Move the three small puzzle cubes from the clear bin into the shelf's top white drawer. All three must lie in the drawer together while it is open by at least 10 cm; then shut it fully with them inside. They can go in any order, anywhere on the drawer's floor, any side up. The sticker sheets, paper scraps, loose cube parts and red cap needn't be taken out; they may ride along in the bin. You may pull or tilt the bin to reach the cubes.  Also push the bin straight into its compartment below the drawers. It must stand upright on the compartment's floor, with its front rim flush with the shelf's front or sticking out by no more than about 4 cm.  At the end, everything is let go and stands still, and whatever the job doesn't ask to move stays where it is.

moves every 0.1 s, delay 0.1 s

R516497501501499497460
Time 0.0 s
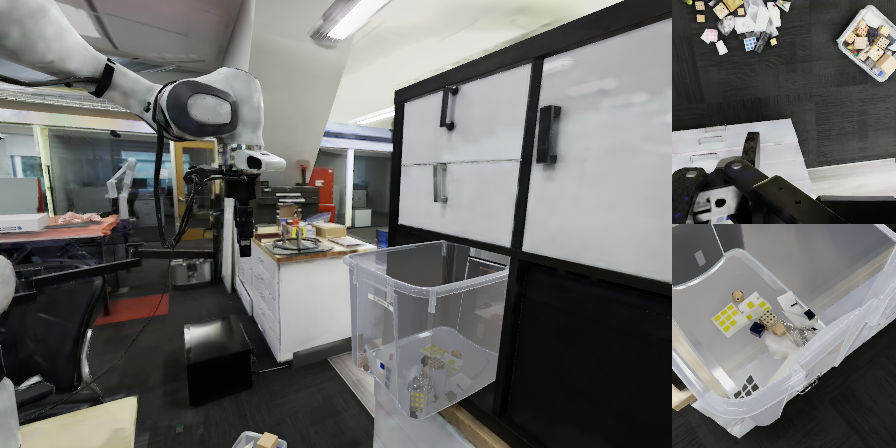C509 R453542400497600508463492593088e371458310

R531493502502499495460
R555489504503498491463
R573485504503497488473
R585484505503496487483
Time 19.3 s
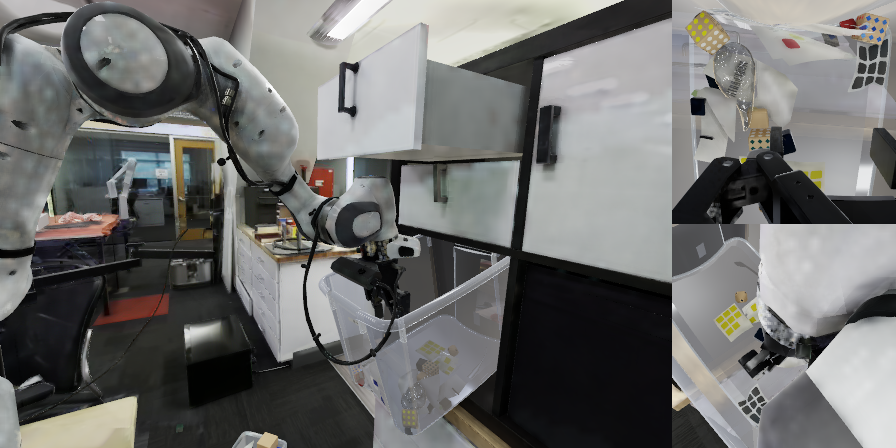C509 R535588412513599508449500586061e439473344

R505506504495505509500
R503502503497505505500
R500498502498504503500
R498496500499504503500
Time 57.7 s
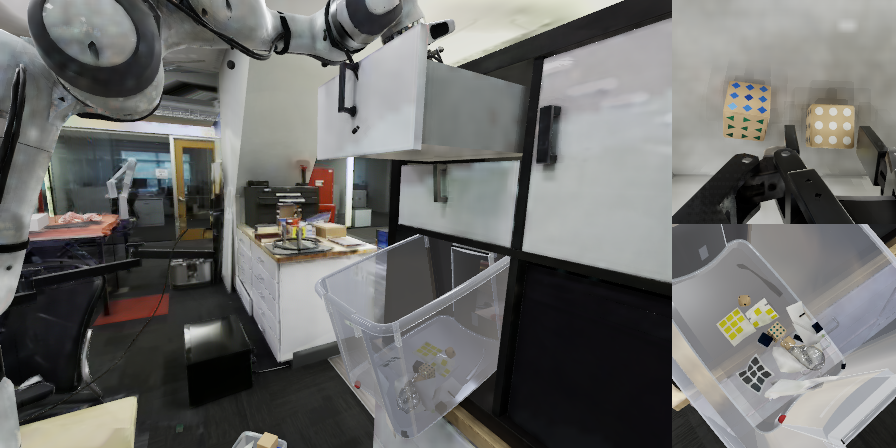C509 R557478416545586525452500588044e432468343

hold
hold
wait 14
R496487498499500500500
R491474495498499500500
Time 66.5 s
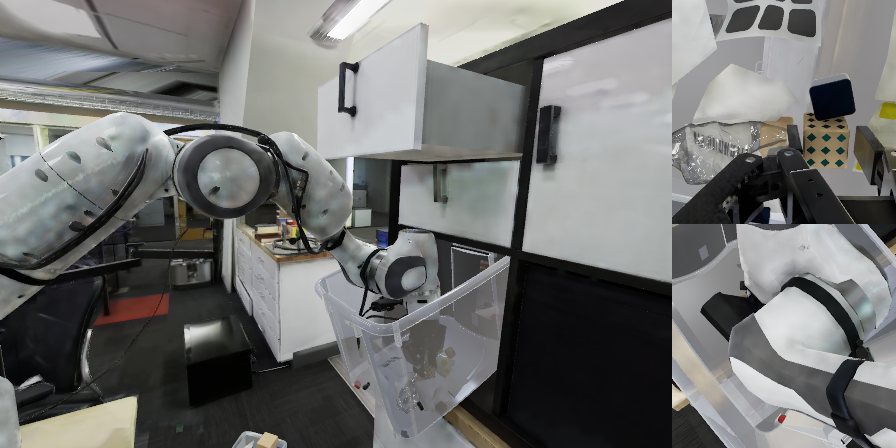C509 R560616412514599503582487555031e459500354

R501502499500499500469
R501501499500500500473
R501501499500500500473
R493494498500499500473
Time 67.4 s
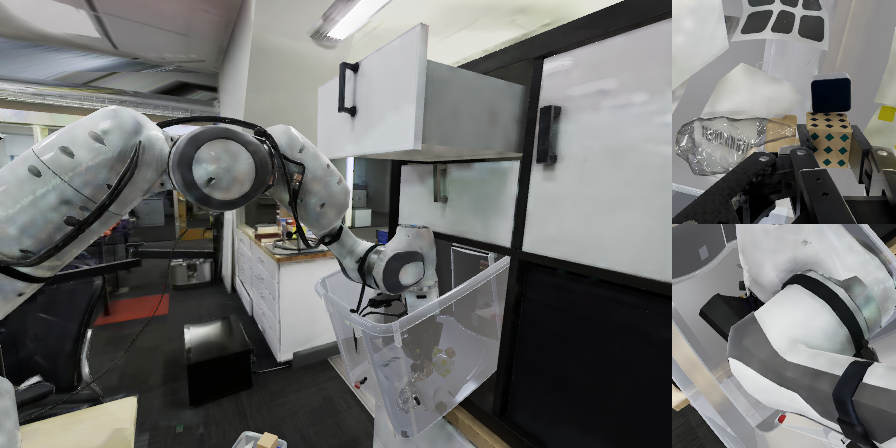C509 R555611412513599503578488561028e455494352

R437446482500490504490
R440452480500490503490
R448463480500491502490
R454471482500492502490
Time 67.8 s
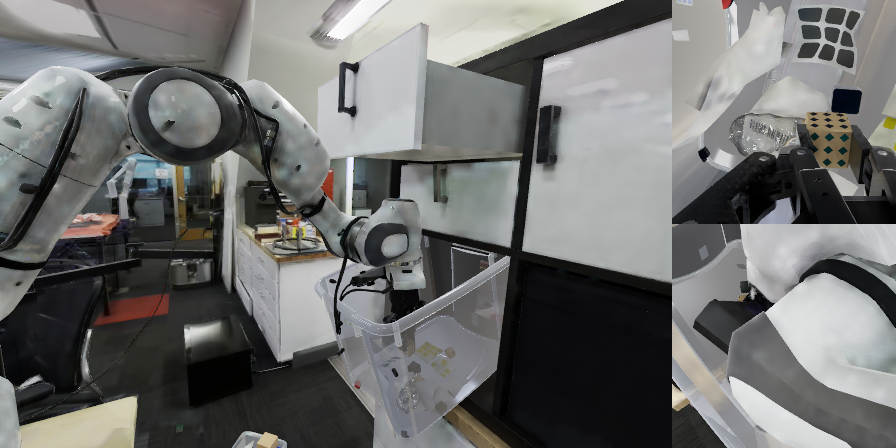C509 R543597410510599505572489568028e447482348

R465481486500495501490
R474488489
R481492491
R485495493
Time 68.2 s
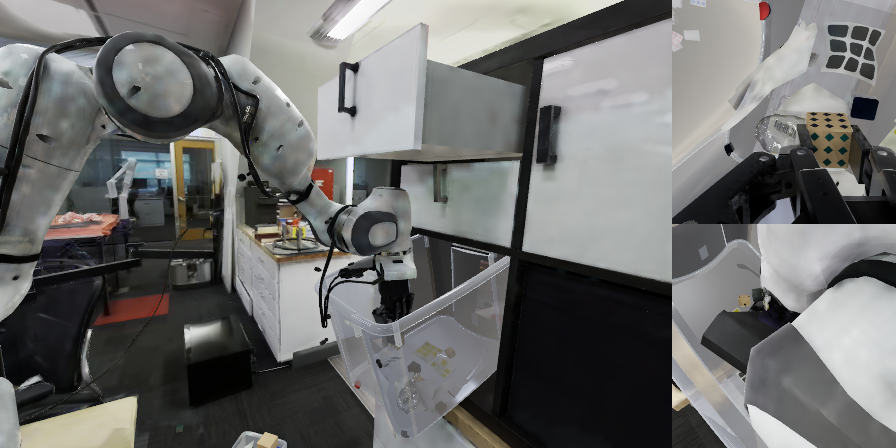C509 R538593408509599505569490571028e443476345

R487495495
R489495495
R492496497
R496498498
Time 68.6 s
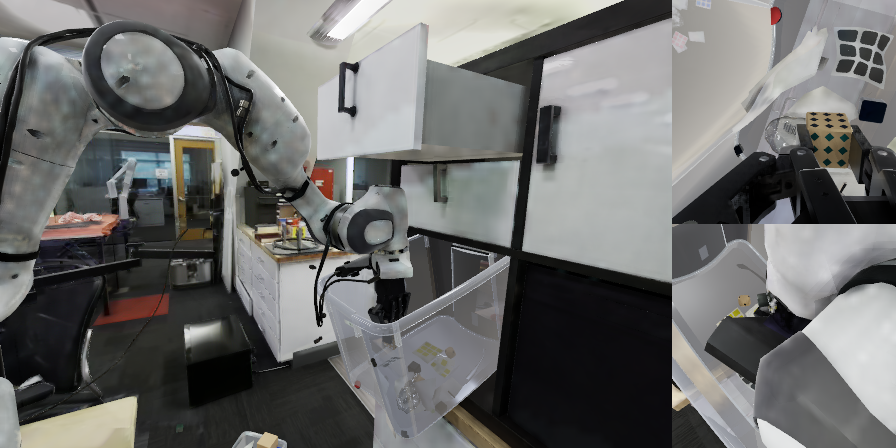C509 R535592407508600505569491572028e441474344

hold
R501502500
R502503501
R502502502
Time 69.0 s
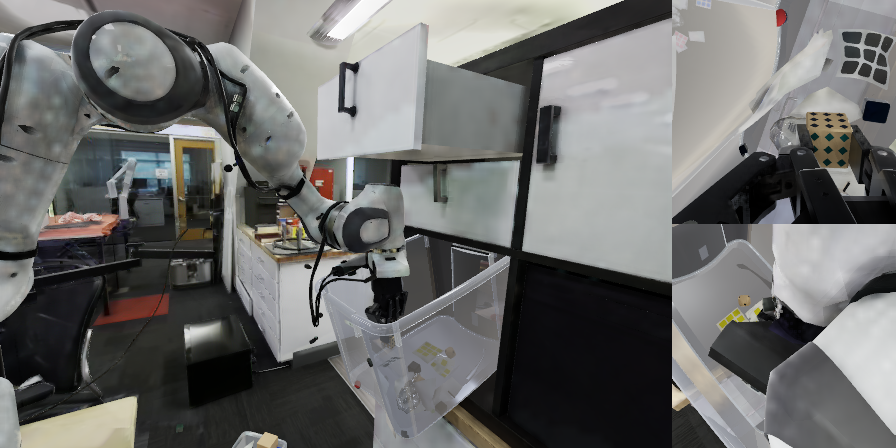C509 R534592406509599505569490572028e440473343

R502501502
R502501502
R502501502
R502501502
R502501502
R502501502
R502501502
R503501502
R503501502
R502502501
R501502501
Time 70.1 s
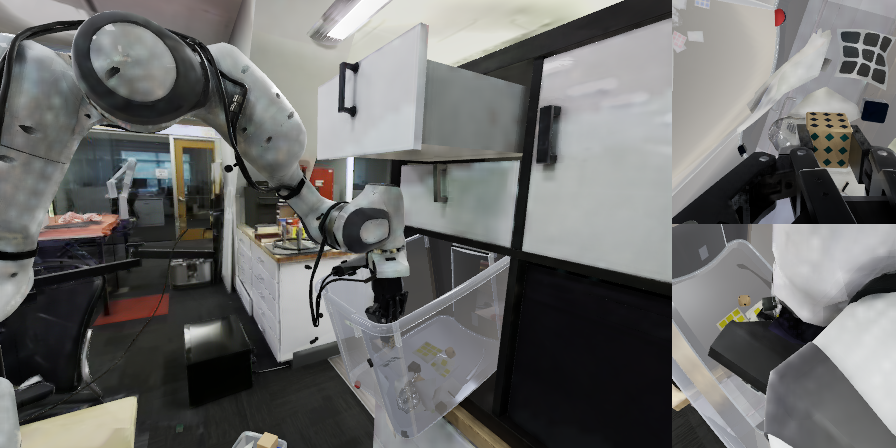C509 R534592407509599505569490572028e440473343

hold
hold
hold
hold
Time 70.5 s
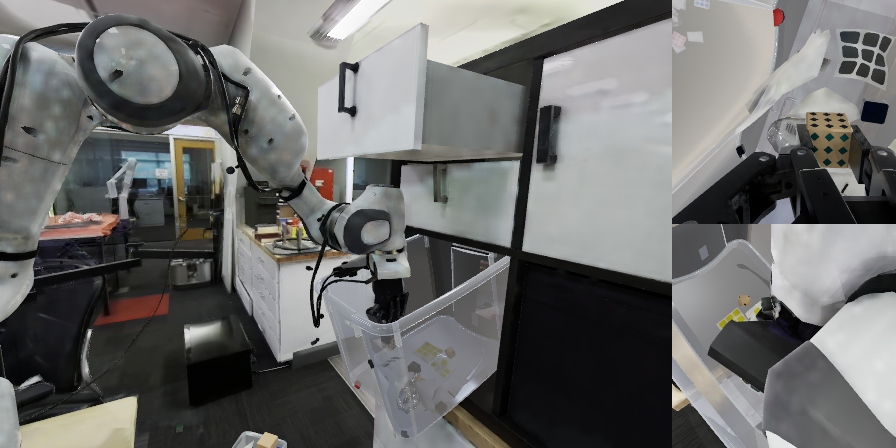C509 R535592407509599506569490572028e440474343

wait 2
R502494498501494496490
R504488497502488491490
R506482494503482487490
R503478489503479484490
R498475483502477481490
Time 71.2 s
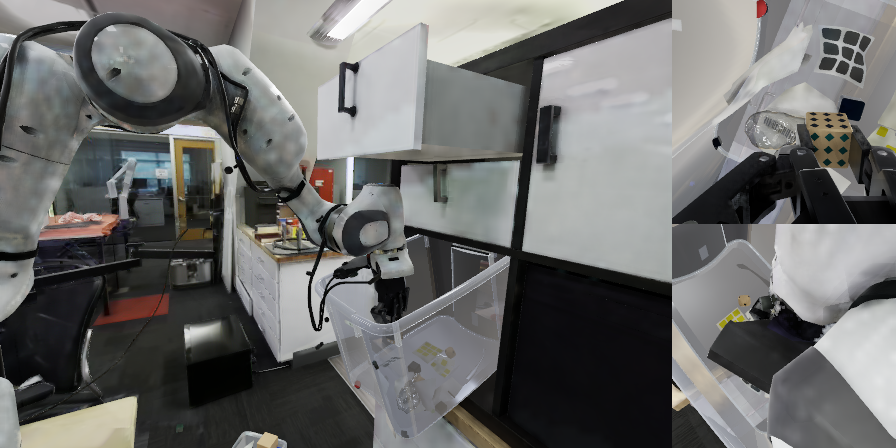C509 R539590409518598512559480579028e439472342

R494472480501476480490
R488468478500475478490
R484463478499475476490
R474447476496474474490
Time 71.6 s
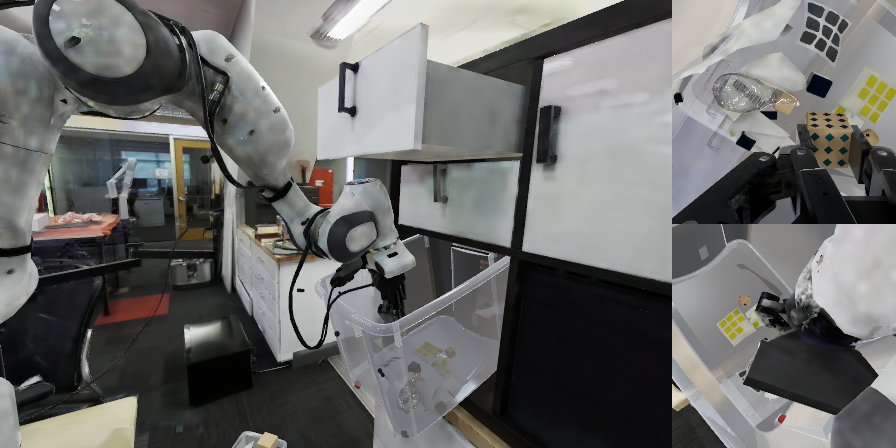C509 R541582407535591521534467588028e433467338

R464433474494473472490
R452419473492476475490
R443412471491480479490
R436410470490484483490
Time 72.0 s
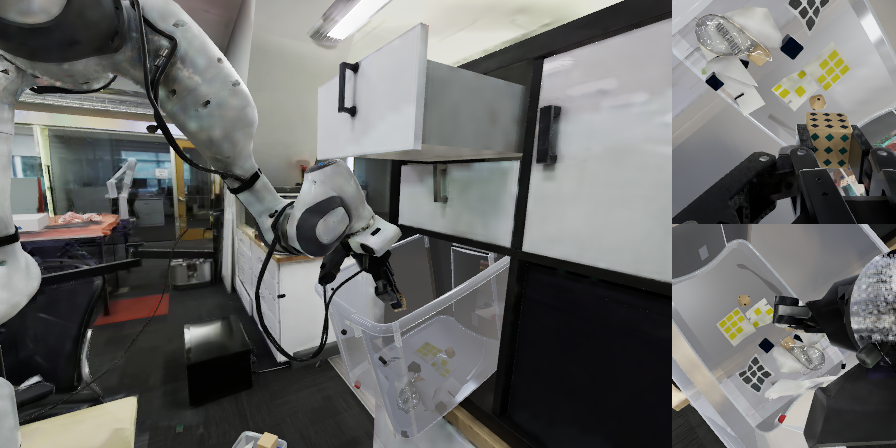C509 R535562404551582528504466594028e417460332

R433410470491486487490
R430414471491488491490
R430416472491490494490
R432418473492490496490
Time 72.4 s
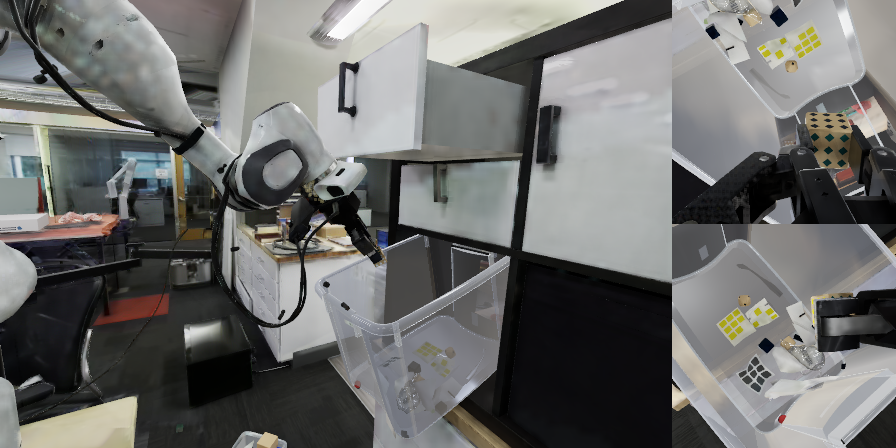C509 R520535400557577529489473596028e391456322

R434419473493491497490
R438420475494490498490
R441420478494490498490
R447417482494490499490
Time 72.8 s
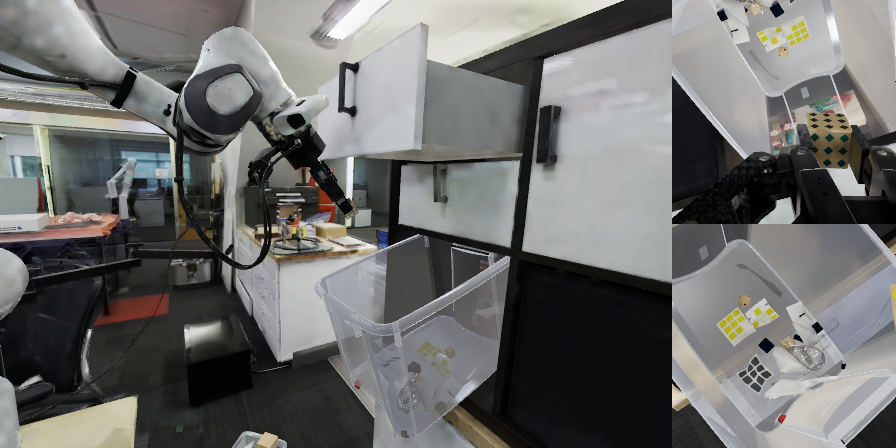C509 R503509395558577528480479596028e370459310

R453415486495490500490
R461413491495490500490
R469412494495489501490
R480411499495489501490
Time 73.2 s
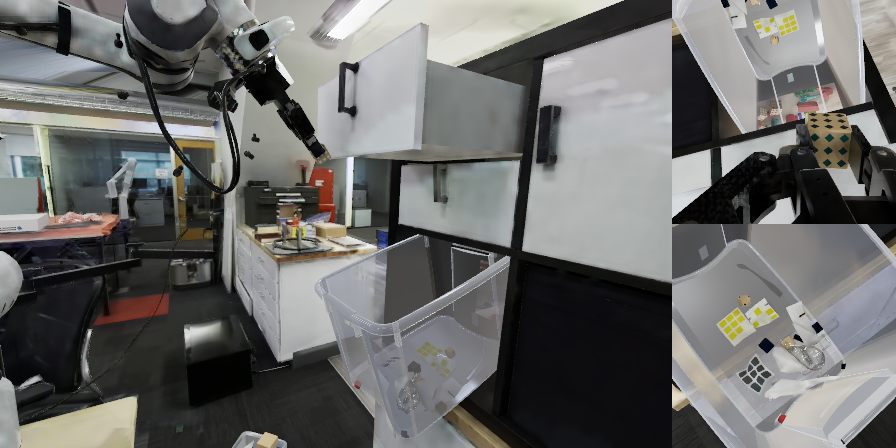C509 R490482392557577530472484595028e362463303

R488410503494489501490
R500413507494489502490
R510418512494489502490
R524428517494489503490
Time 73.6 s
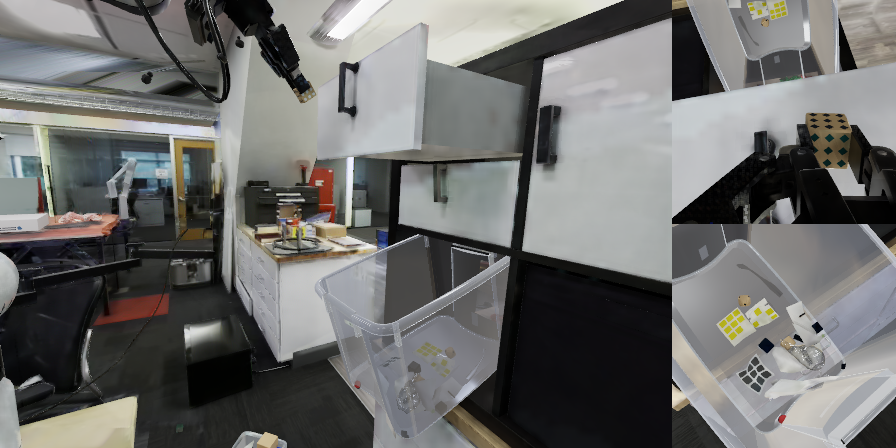C509 R485454392555577532464488592028e368461304

R533435520494490503490
R545449525494490503490
R554458529494491503490
R567477535493491503490
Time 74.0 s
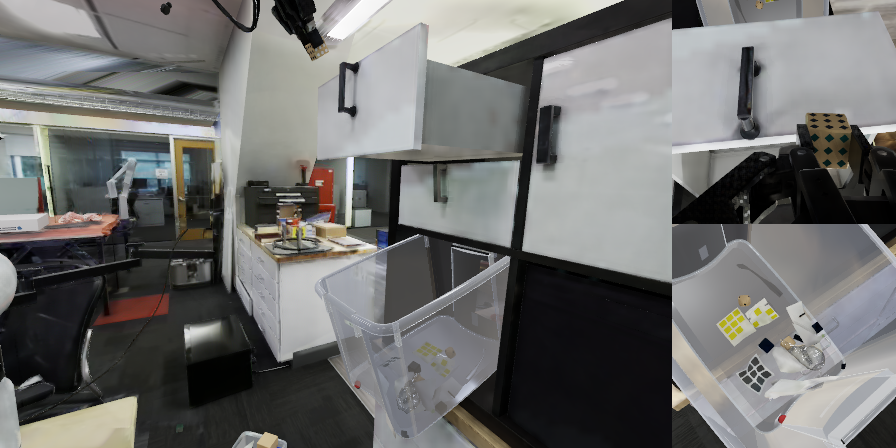C509 R494438397552579533457491590028e384456314

R578492539493491503490
R584513542493492503490
R586527543493493503490
R583540541493495503490
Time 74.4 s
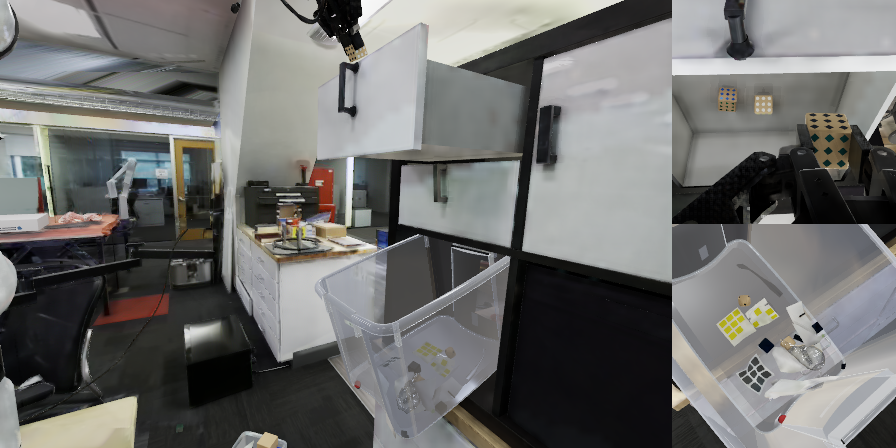C509 R516440408548582531451495587028e406457329

R578547538494496502490
R570550533495497501490
R564551528496498500490
R555547522497500499490
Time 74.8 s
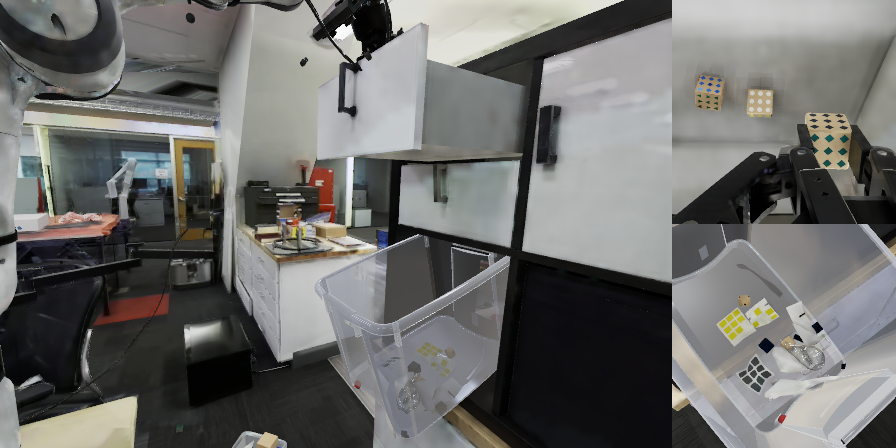C509 R537458420543586527450498586028e424464341

R548544518498501498490
R538538512499502497490
R531533508500502496490
R522526503500503496490
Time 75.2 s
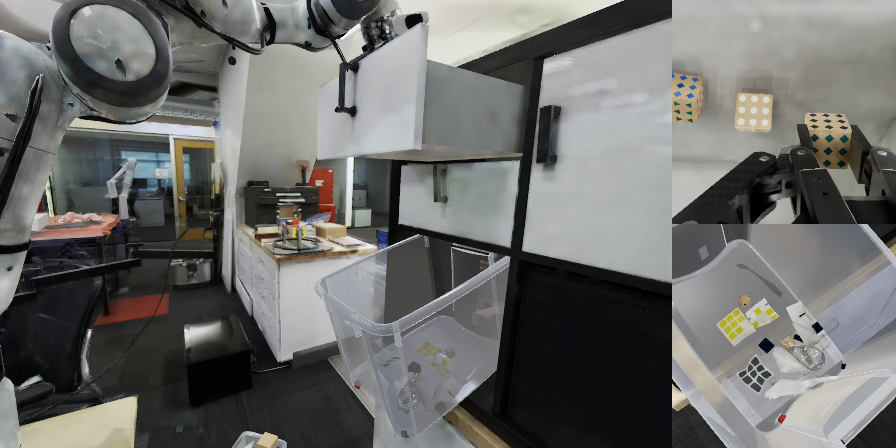C509 R548472427543586527450498587028e432469346

R515521498499503496490
R509512495499503497490
R505506492499503497490
R502501491499503497516
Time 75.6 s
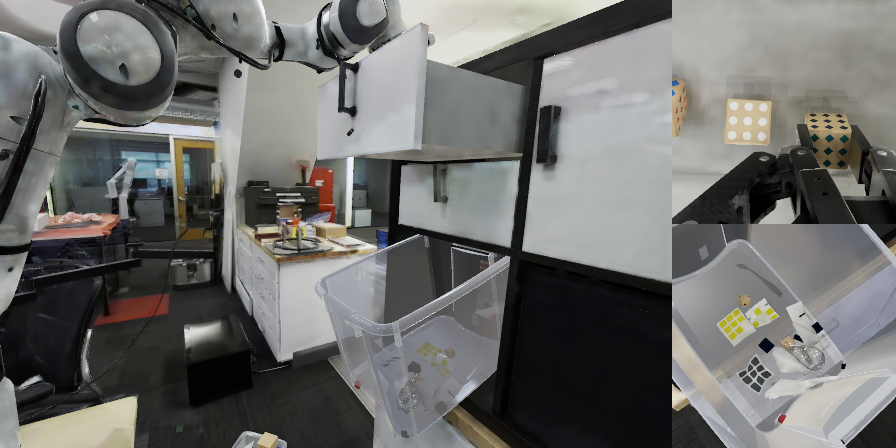C509 R552478429544586527450498587028e433470347

R501498490498503498516
R500498489498503498516
R500498489498503498509
R499499491
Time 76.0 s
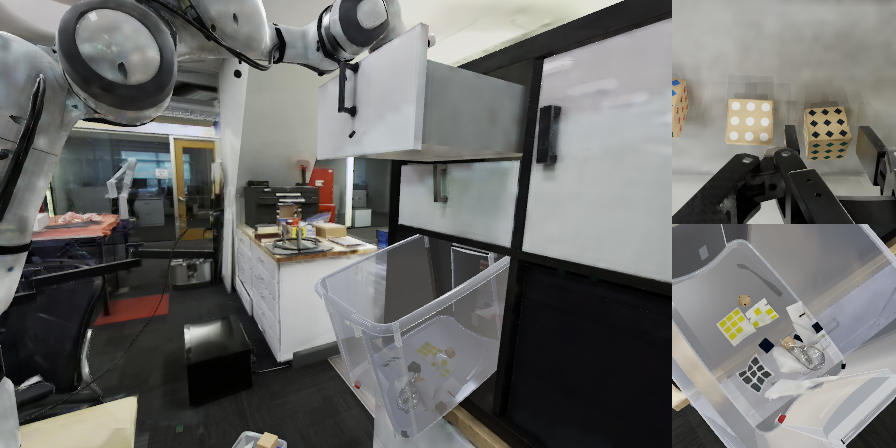C509 R553478428545585526452499588044e432469346

R498500494
R499501497
hold
hold
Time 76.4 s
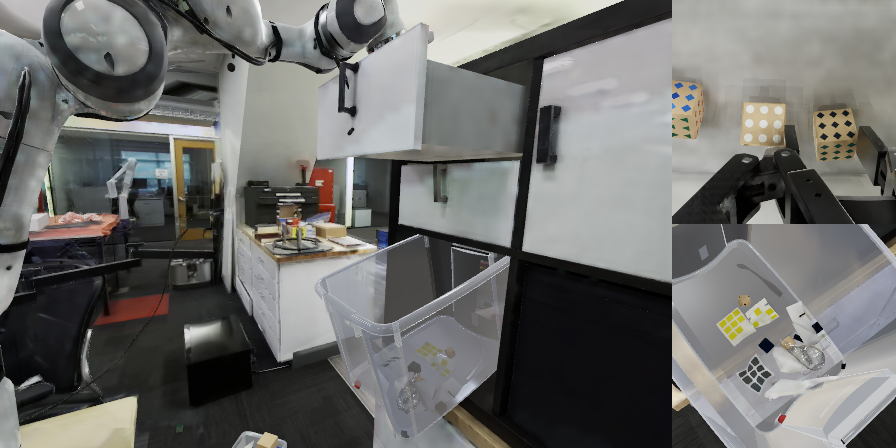C509 R552478426546585525453500588044e431468345

R501500502
R501500502
R501500502
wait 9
R495487498500499500500
R490474495499498501500
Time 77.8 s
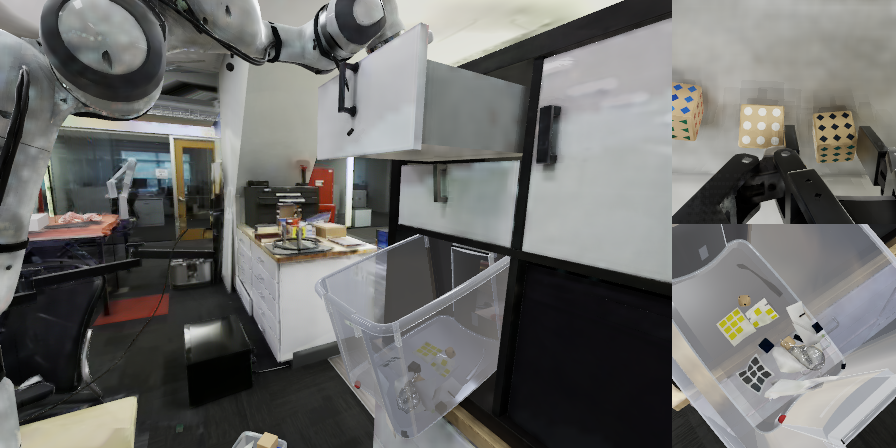C509 R552477426547585525453500588044e430468345

R480461491498497501500
R473453488498496502500
R463446484499496500500
R455442480499495499500
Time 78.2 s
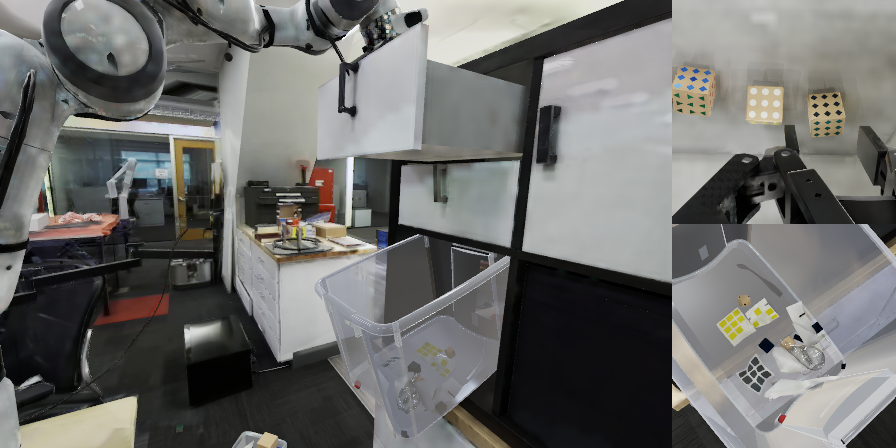C509 R546465423546585525453500588044e429467344

R443442475500495497500
R432443470501496496500
R422452466501497494500
R415463463502498494500
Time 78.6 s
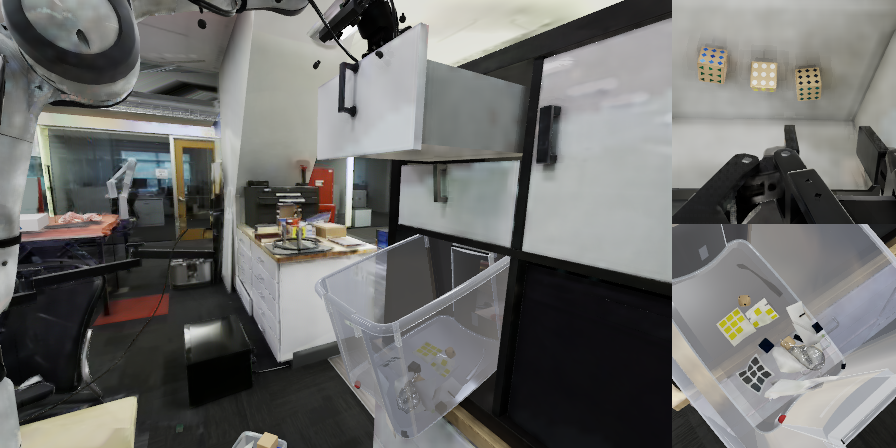C509 R532445417551581529451500587044e420462339

R413480463503499493500
R415494464504500492500
R421514467504500491500
R427530470503501491500
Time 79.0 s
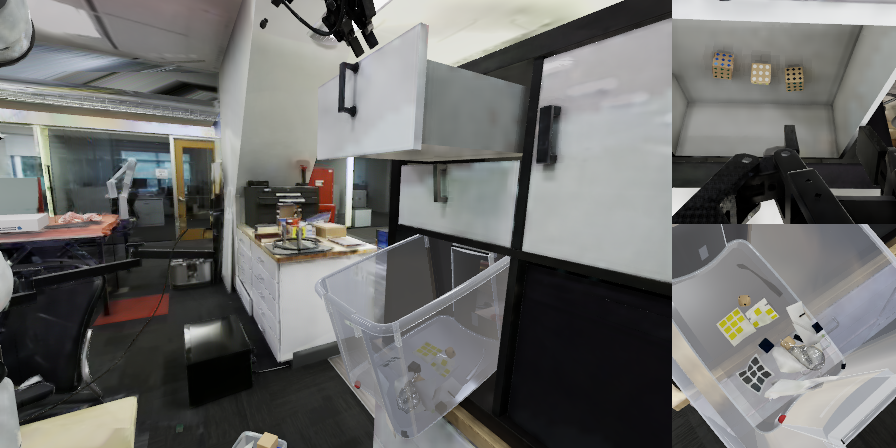C509 R511434409558575533451499587044e399456324

R437544475503501492500
R446552479503501492500
R461556485503501492500
R473556490503500493500
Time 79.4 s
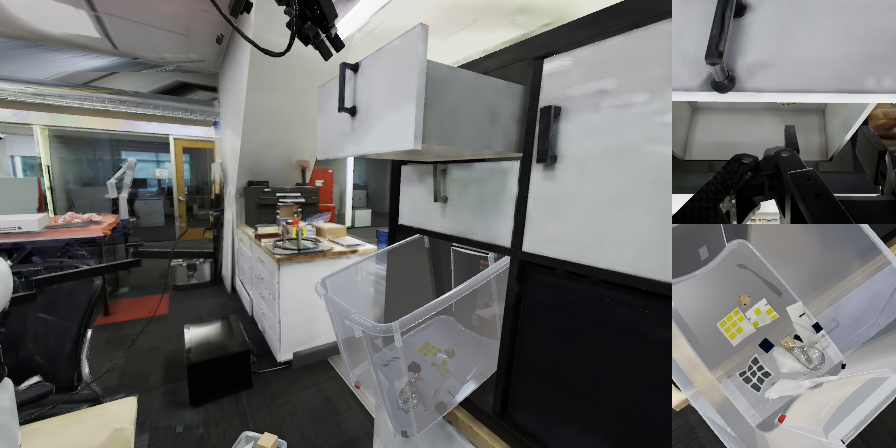C509 R498442404564568535452499588044e380457311

R487550496502500494500
R497542500501500496500
R505531504
R510522506
